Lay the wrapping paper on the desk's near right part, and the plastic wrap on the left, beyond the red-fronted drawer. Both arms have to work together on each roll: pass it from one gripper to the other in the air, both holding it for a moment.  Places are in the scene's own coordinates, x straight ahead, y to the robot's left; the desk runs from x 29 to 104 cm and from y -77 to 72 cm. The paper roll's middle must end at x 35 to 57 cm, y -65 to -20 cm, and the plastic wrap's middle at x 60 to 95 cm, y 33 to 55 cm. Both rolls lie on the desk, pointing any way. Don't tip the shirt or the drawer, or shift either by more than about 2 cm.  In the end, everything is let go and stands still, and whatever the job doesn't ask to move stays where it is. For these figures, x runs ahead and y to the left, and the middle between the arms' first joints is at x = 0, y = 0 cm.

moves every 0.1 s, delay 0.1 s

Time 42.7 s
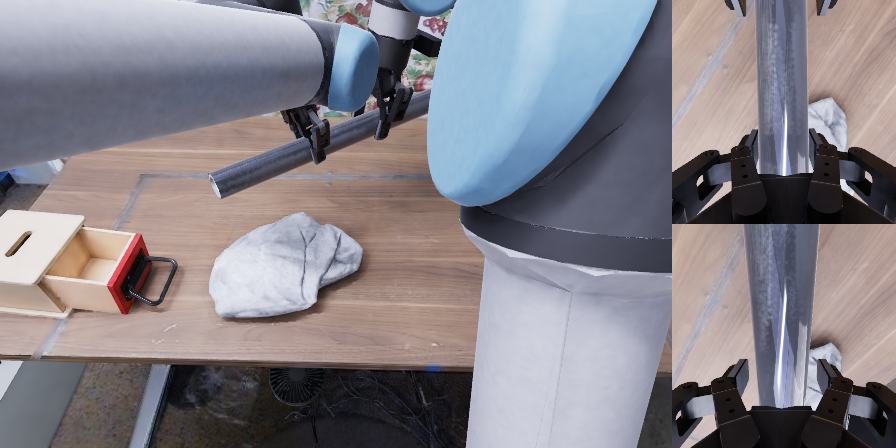C546 R517601407483598488557500418068 L492601390517598512557500418041

R503481503500500500510
R504478504
R505476504
R505475504
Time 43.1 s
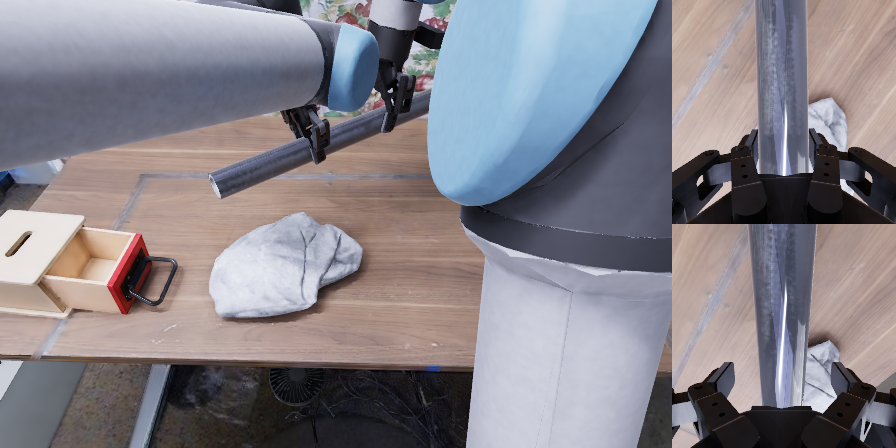C546 R517597407483598488557500418085 L492601390517598512557500418041

R505475504
R506474504
R505479504
R504485503
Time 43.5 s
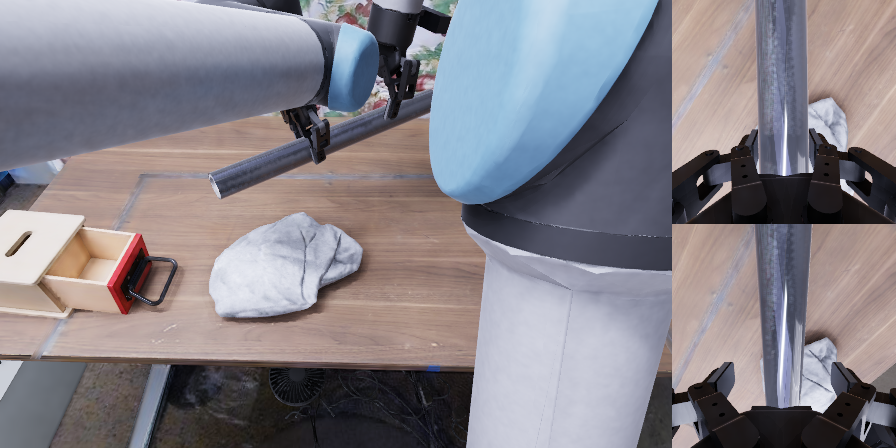C546 R518591408483598488558500418085 L492601390517598512557500418041

R503490502
R502495502
R502497501
R502498501
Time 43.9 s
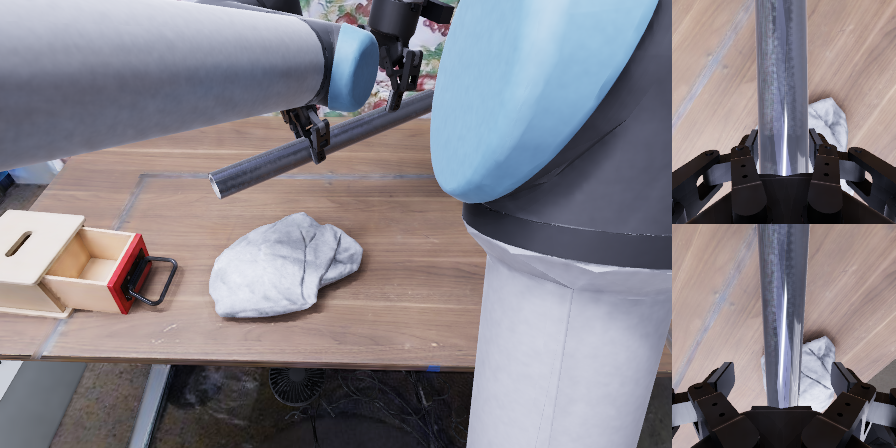C546 R518588408483598488558500418085 L492601390517598512557500418041

R502499501
R502499501
R502499501
R501499501
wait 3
L495502506
L480507522
L455517544500501500490
L424528568500502501490
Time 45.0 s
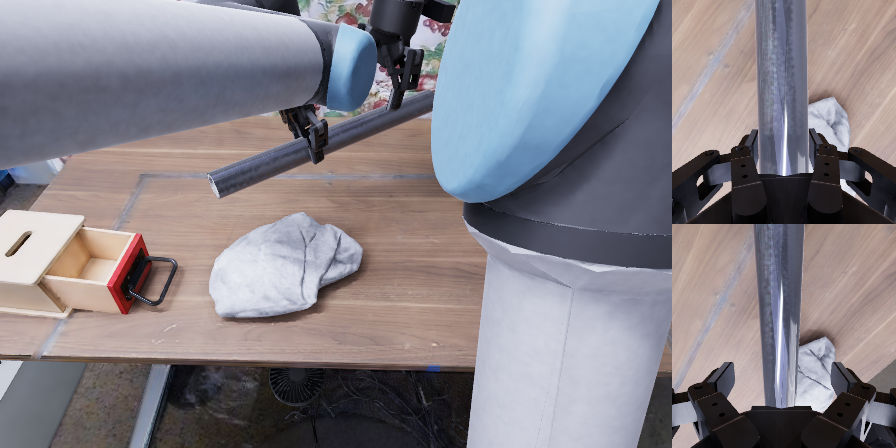C546 R519588409483598488557500418085 L490602392517598511557500418041

L390542588500503501490
L404536573500503501490
L378547578500504500490
L407536555
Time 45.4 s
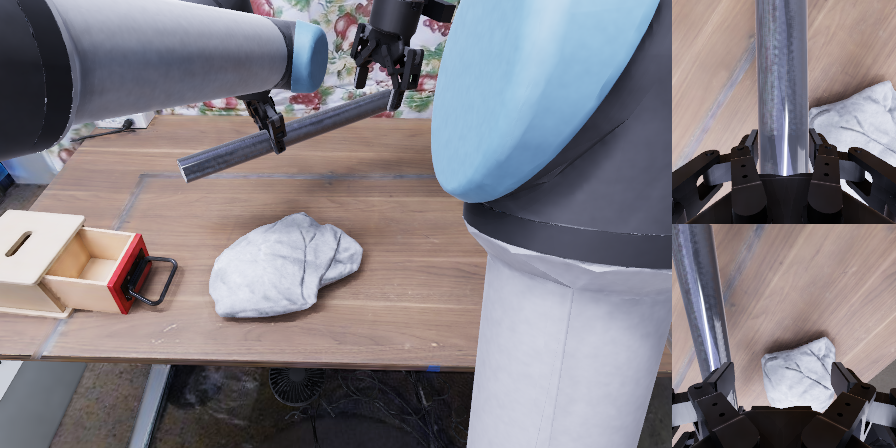C546 R519588409483598488557500418085 L470610409516598511555500416041

L378548558500503500490
L405537542
L376550544500503500490
L404539531
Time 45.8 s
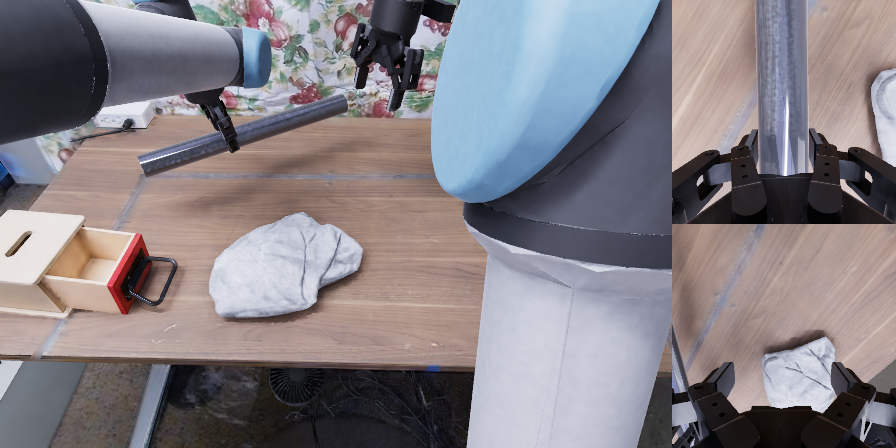C546 R519588409483598488557500418085 L444620423516598511553500415041

L380550530500503499490
L408538520
L392545517
L392546511500502499490
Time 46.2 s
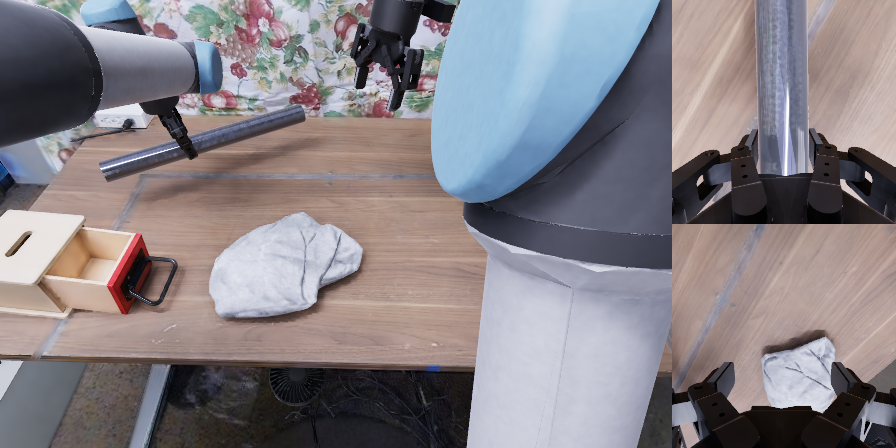C546 R519588409483598488557500418085 L419631431517598510551500414041

L405541507
L430530503
L456519501
L477510500
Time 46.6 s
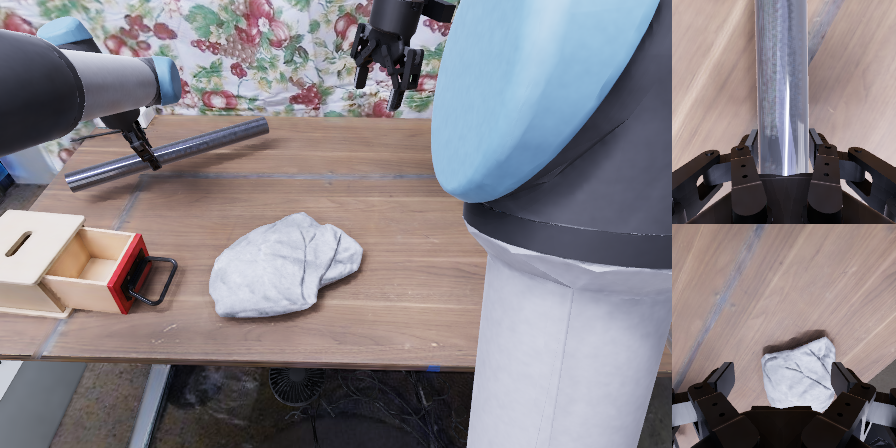C546 R519588409483598488557500418085 L397640433517598510550500413041

L489504500
L495502500
L497500500
L498500500
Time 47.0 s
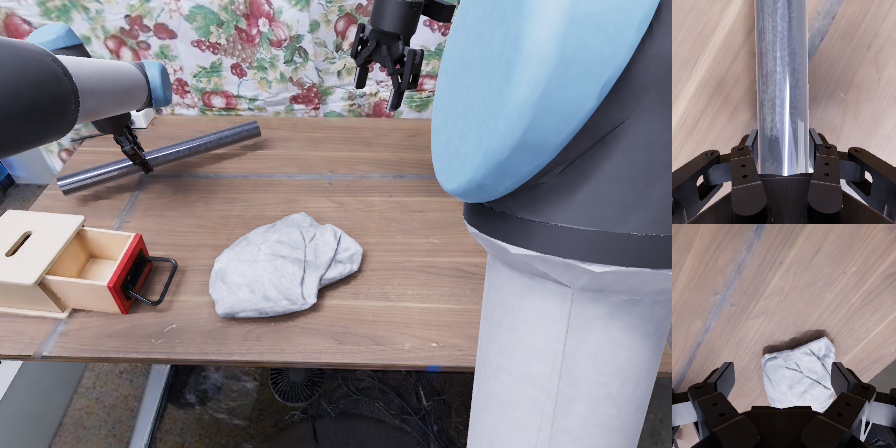C546 R519588409483598488557500418085 L393642433518598510549500413041

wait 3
L500508501
L500522501
L500529501
L500526500
L500519499
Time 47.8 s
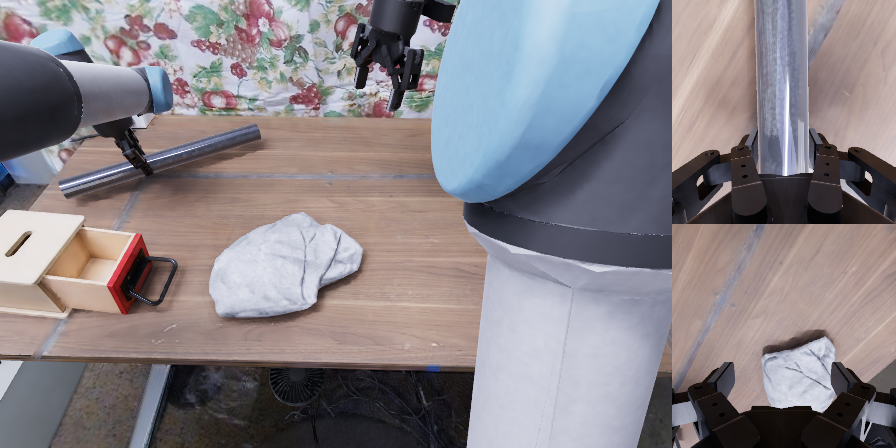C546 R519588409483598488557500418085 L392646433518598510549500413041

L500512499
L500507499
L501504499
L501503499
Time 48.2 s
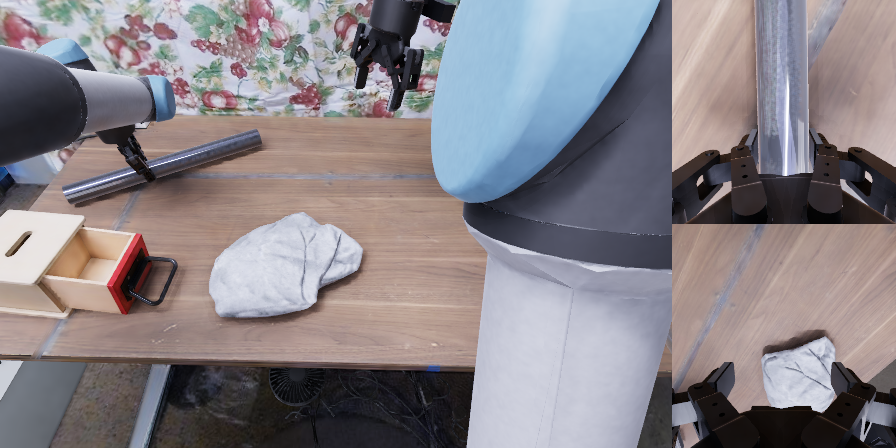C546 R519588409483598488557500418085 L392649433518598510549500413041

L501502499
L501502499
L501502499
L501502499
L501502499
hold
L500500500500500500540
L500499500500500500540
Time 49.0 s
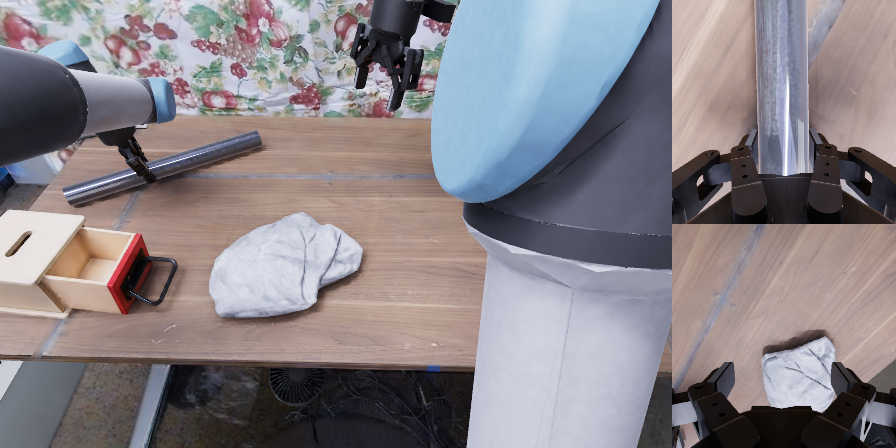C546 R519588409483598488557500418085 L392650433518598510550500413041

L500498500500500500540
L500497500500500500540
L499491500500500500540
L498485499500500500526
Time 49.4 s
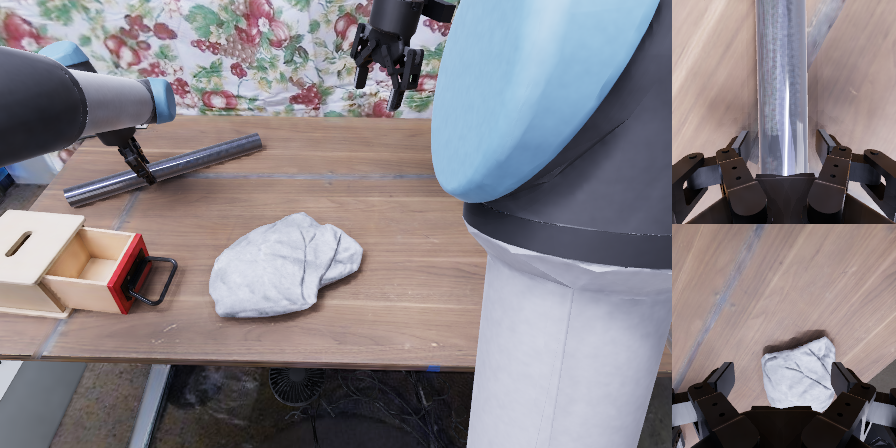C546 R519588409483598488557500418085 L392650433518598510550500413066

L497479498500500500512
L495474499
L494471499
L494472499
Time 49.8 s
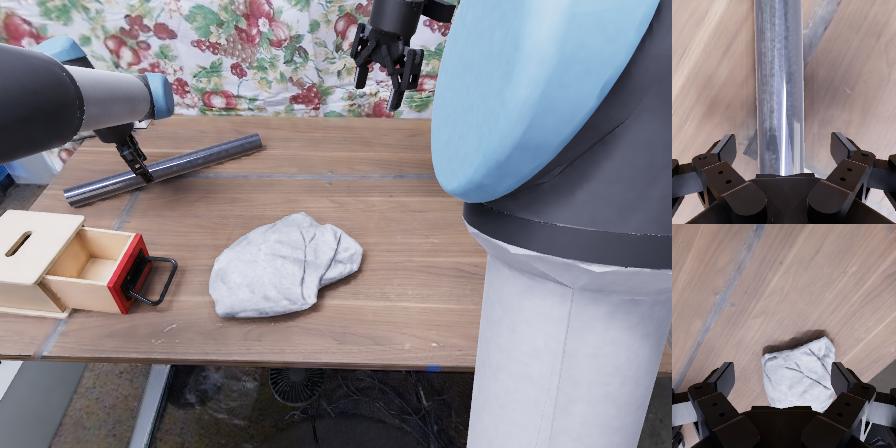C546 R519588409483598488557500418085 L392647432518598509550499413084

L494472499
L494471499
L494470499
L494469499
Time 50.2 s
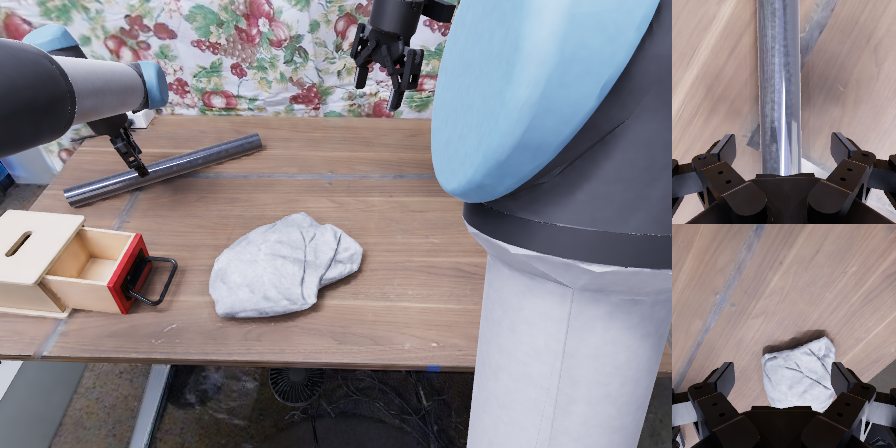C546 R519588409483598488557500418085 L391642431518598509550499413085

L494469499
L494471499
L495476500
L496482501
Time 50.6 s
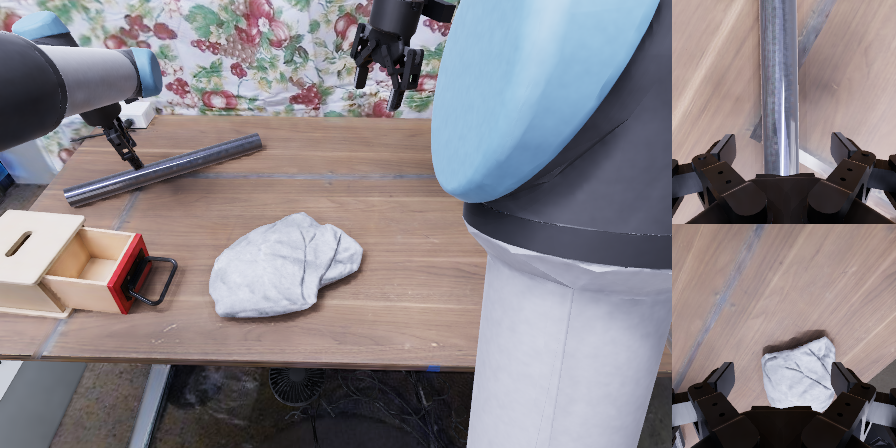C546 R519588409483598488557500418085 L390637431518598509550499413085

L497487501
L497490501
L498491501
L498492501
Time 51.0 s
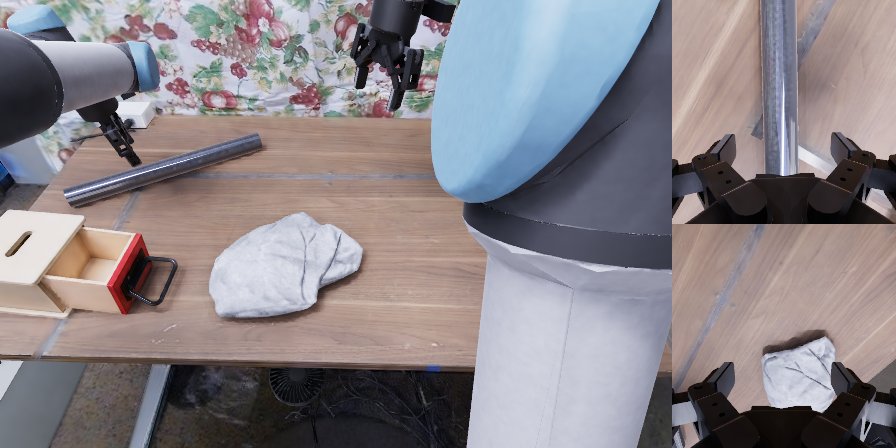C546 R519588409483598488557500418085 L390635431518598509550499413085

L498492501
L498493501
L498495501
L499497501
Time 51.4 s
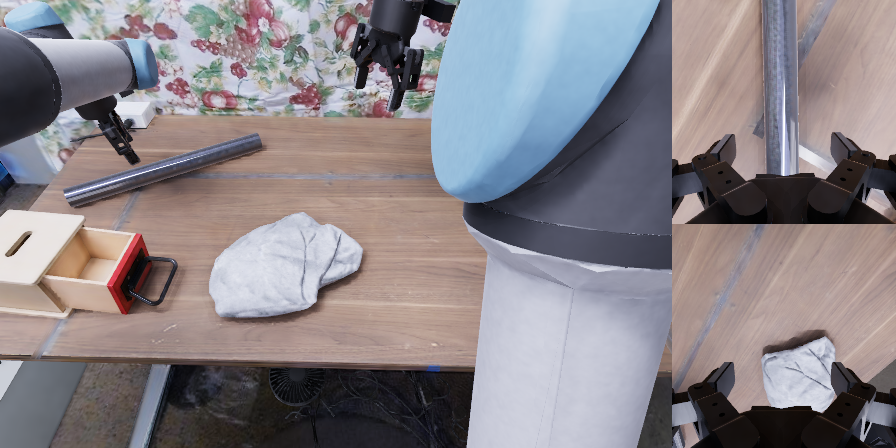C546 R519588409483598488557500418085 L389633431518598510550500413085

hold
hold
hold
hold
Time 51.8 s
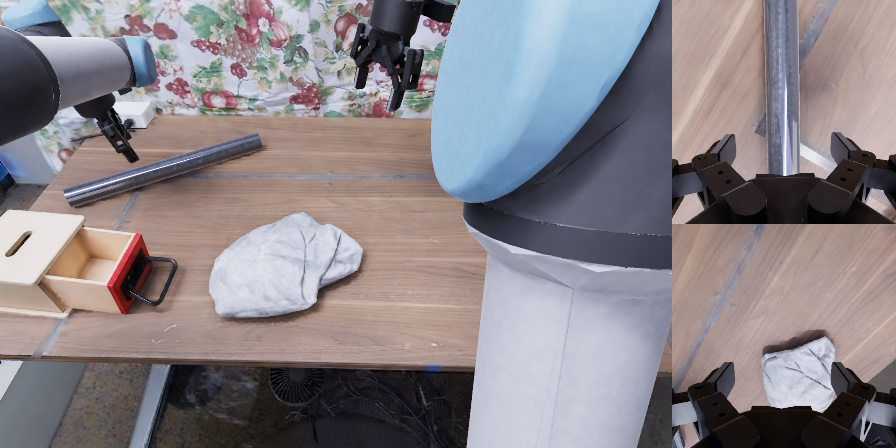C546 R519588409483598488557500418085 L389632431518598510550500413085

hold
hold
hold
hold
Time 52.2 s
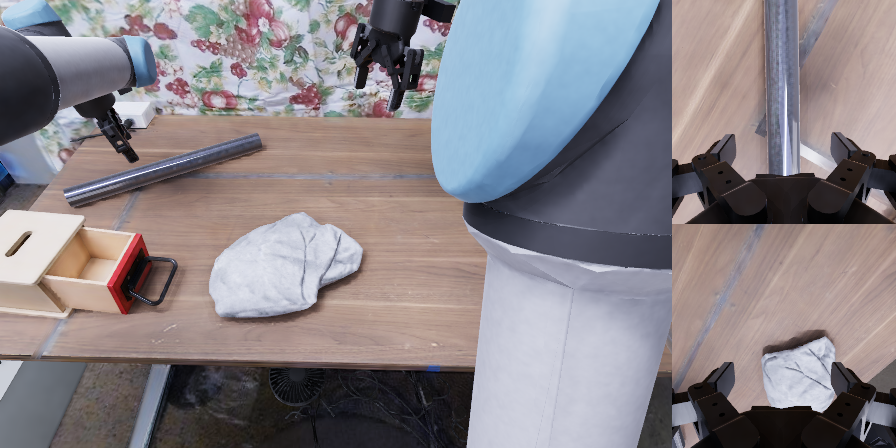C546 R519588409483598488557500418085 L389632431518598510550500413085

hold
hold
hold
hold
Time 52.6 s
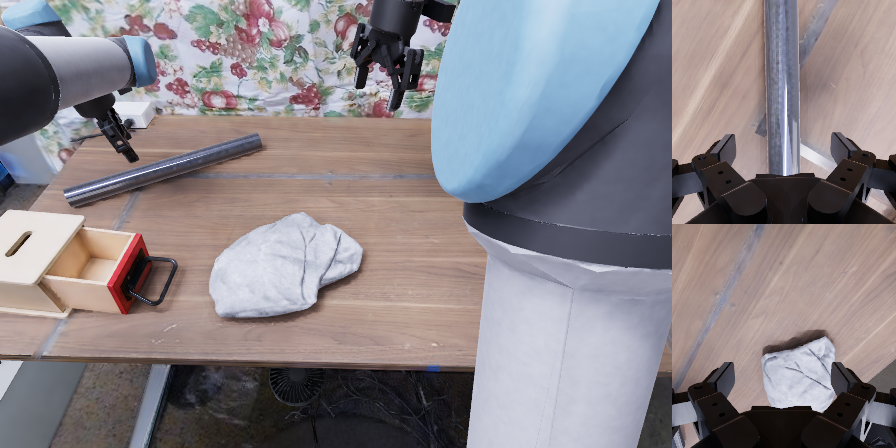C546 R519588409483598488557500418085 L389632431518598510550500413085

hold
hold
hold
hold
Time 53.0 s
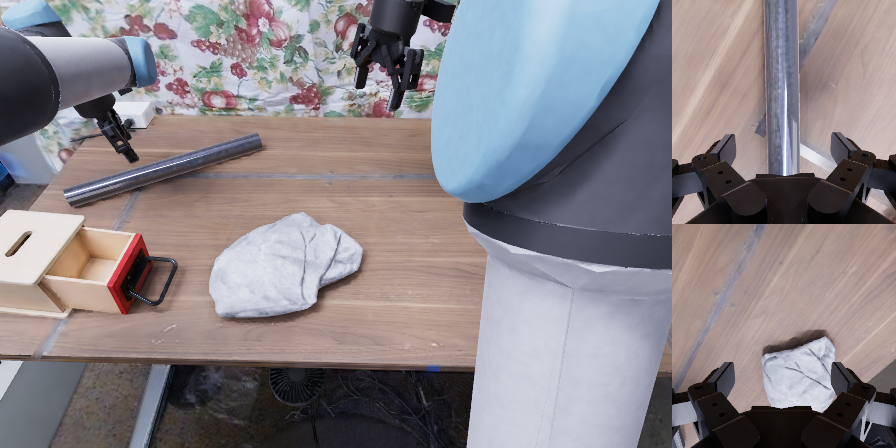C546 R519588409483598488557500418085 L389632431518598510550500413085

done
